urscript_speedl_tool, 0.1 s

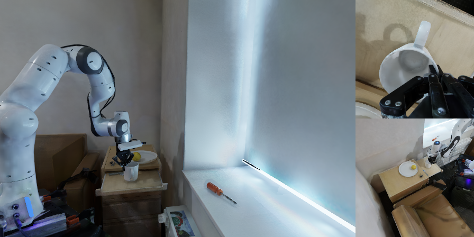R -309 464 1184, 4 100 3, -80 5 -60, 6. Camera 550, 0 13 99, 100 -2 0

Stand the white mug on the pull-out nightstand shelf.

speedl(in_tool([0.000, 0.000, 0.000, 0.00, 0.00, 0.00]), a=5)
rq_move(254)
